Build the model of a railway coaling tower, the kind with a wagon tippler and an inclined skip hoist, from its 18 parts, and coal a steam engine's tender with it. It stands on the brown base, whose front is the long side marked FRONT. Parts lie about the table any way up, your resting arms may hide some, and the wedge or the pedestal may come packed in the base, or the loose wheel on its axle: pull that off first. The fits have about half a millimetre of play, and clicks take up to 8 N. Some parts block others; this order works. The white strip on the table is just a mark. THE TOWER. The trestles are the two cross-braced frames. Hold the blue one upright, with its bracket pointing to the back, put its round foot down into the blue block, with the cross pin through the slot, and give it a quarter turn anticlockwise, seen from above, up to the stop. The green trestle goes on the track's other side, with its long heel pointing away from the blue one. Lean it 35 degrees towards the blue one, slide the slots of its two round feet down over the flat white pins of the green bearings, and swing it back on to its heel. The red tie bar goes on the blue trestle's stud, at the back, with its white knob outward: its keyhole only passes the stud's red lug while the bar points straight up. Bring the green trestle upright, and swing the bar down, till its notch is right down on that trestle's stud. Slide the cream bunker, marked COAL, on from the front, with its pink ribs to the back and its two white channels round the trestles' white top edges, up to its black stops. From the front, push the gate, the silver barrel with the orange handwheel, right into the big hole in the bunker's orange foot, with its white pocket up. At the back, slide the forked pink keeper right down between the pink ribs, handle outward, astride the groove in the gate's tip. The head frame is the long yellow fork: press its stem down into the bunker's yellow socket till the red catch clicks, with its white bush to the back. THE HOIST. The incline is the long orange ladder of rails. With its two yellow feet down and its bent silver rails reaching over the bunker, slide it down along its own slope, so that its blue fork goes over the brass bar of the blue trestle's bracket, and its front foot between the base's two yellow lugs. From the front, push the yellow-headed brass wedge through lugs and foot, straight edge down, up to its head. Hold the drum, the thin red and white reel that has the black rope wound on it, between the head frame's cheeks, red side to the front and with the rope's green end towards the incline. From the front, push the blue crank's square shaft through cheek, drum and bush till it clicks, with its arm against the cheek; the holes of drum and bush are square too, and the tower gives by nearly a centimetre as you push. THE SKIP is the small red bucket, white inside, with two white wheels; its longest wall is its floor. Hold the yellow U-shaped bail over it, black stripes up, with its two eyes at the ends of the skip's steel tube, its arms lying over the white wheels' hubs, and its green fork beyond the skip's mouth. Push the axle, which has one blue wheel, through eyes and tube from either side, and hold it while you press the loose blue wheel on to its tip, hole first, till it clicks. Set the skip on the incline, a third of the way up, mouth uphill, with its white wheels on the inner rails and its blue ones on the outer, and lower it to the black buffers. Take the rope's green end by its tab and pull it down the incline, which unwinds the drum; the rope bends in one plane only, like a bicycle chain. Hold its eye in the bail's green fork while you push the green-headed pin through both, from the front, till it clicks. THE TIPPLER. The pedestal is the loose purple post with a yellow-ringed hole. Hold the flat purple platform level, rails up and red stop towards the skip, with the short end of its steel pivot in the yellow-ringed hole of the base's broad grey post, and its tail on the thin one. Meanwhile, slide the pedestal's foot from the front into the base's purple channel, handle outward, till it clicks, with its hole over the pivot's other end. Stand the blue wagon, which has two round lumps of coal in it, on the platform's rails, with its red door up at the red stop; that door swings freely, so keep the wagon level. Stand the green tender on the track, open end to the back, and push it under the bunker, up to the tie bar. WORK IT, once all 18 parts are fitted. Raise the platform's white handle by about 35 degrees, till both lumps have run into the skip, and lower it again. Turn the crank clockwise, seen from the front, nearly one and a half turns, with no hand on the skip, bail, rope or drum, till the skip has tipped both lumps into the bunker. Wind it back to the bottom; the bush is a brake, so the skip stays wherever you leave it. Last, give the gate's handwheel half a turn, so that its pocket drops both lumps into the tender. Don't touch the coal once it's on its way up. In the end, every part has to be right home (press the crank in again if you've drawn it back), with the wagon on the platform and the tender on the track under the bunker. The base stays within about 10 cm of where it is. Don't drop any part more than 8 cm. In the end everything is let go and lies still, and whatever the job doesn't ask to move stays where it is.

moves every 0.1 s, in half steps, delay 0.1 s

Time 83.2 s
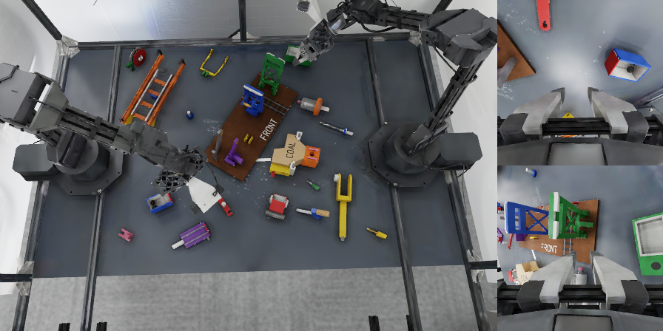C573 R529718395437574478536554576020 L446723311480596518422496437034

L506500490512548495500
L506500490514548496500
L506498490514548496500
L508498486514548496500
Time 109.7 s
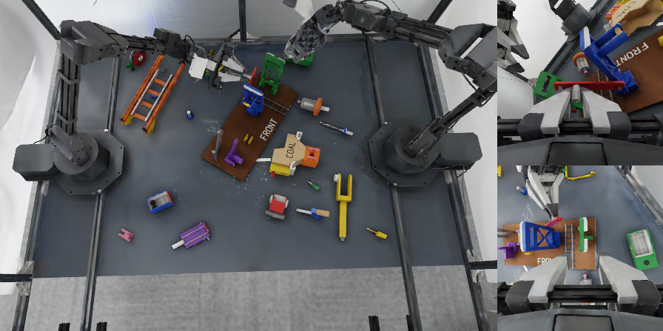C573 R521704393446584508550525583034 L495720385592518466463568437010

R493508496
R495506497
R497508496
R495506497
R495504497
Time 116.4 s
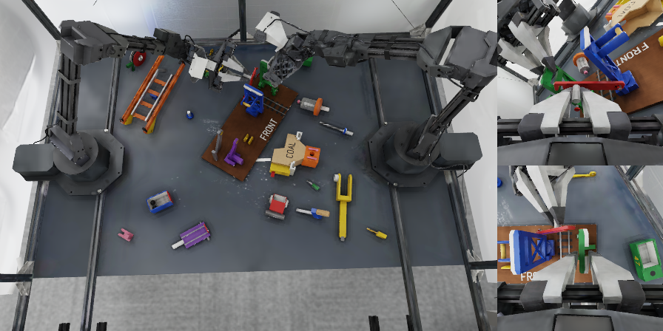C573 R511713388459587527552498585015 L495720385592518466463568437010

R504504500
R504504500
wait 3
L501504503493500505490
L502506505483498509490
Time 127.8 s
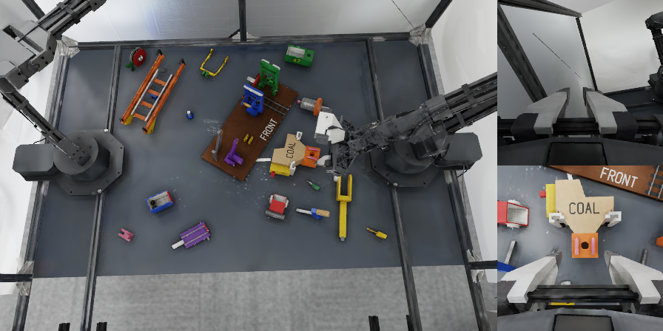C573 R543723326451586511522500598062 L485631415596490525527530409019

R503504502 L446450527499456490500
L441456524496456491500
L434468523493456496500
L429476520490456497500
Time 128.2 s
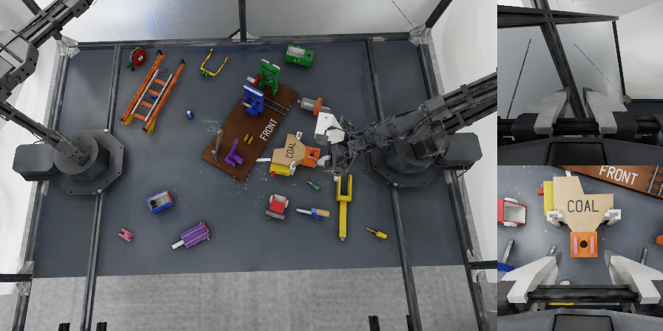C573 R543724326451587511522500598062 L473623420585486551553528420019

L425486515487456499500
L422498512484458500500
L451502502490474501500
L451512498485476503500
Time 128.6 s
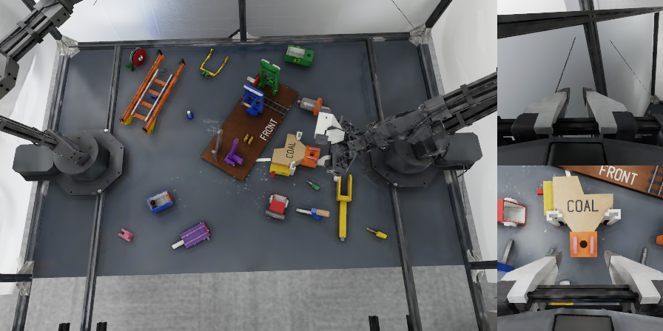C573 R543724326451587511522500598062 L459620423569489571571523434019

L442522497481474505500
L454518497485478506500
L452524492484478507500
L442536488479476509500
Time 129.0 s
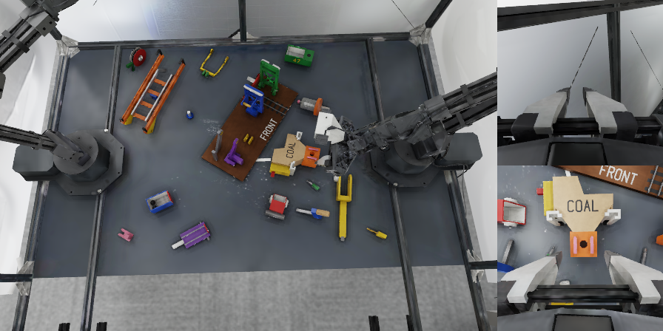C573 R543724327451587511522500598062 L449622422559498581580518443019

L452534487481480510500
L452540483480482512500
L453550478475484511500
L457548478478486511500
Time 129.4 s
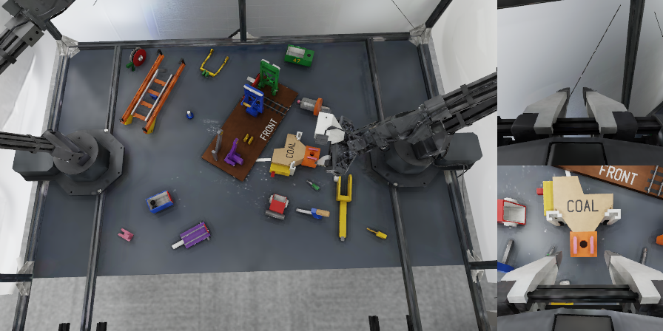C573 R543724327451587511522500598062 L439628419548511587586515451019

L458552472475488511500
L457558467473488515500
L460558464473490515500
L467560461472492514500
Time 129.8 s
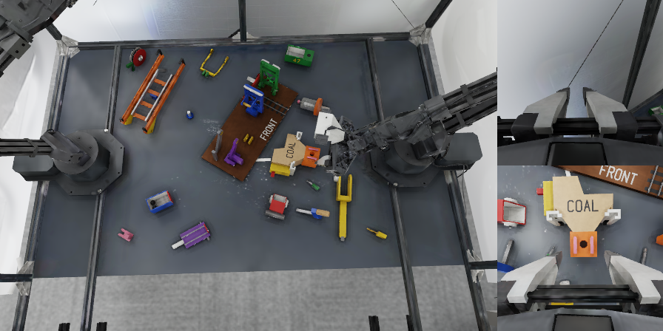C573 R543724327451587511522500598062 L431634413541524588589513456019

L467562456471494516500
L470562456471496516500
L469564453471498516500
L473564450471502516500
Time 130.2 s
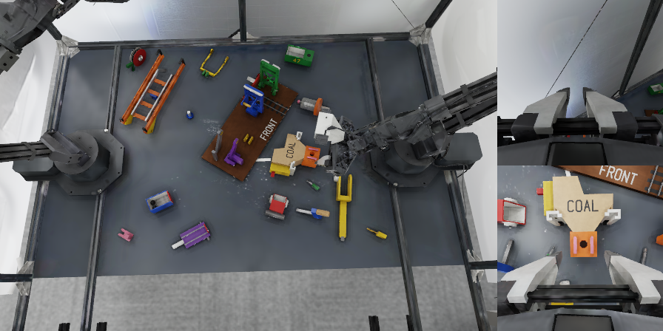C573 R543724327451587511522500598062 L423644404535543583590511457019

L474564449471502516500
L476564445471504516500
L478564442471506516500
L480564441471506516500
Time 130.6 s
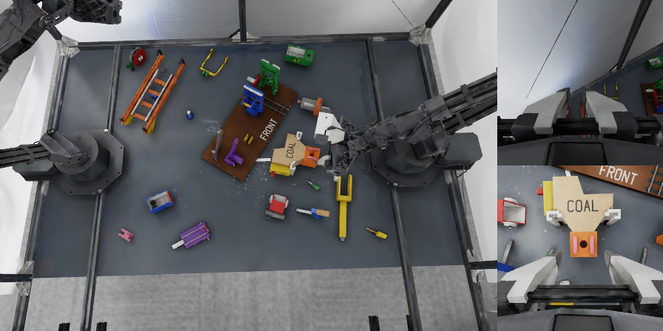C573 R543724327451587511522500598062 L417653393533558574588510453019

L481560439469508515500
L483560436469510515500
L483558436471510516500
L484556438471512516500
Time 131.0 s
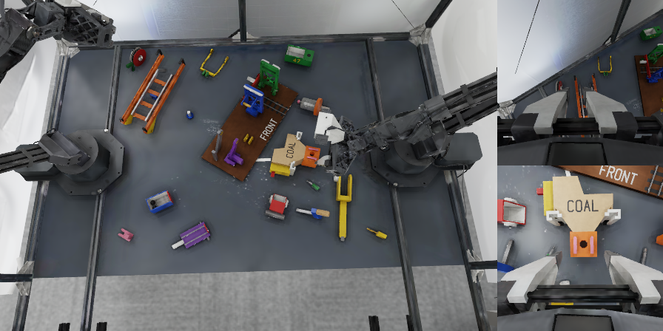C573 R543724327451587511522500598062 L413660382533570563585506448019

L487550445473514515500
L490544453477512512500
L492536461482508511500
L495532476485506510500
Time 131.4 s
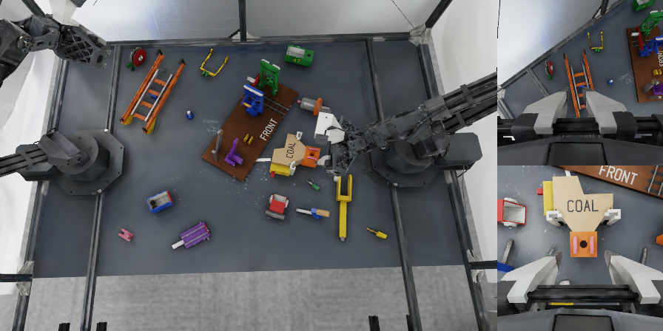C573 R543724327451587511522500598062 L410666370534580550580502441019

L497528480487506511500
L495526484488504509500
L499524486490504510500
L500522488491504509500
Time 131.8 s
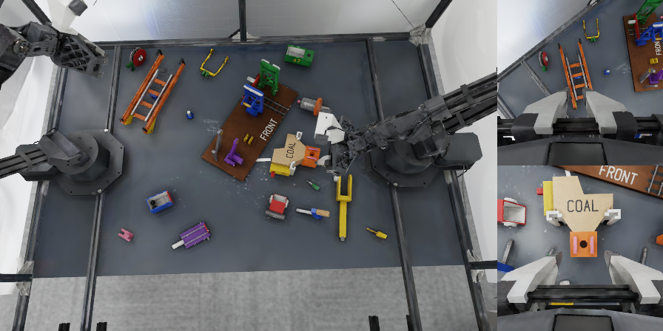C573 R543724327451587511522500598062 L409668366534582545579501438019

L499524490491504509500
L499522490491504509500
L498522492491504509500
L498520495492504509500
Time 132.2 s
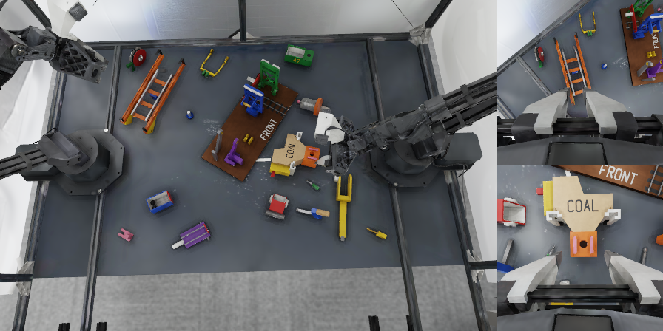C573 R543724327451587511522500598062 L409669363535584541577499436019

L500516500493502508500
L502514505495500509500
L501514507496500507500
L502512508496500507500
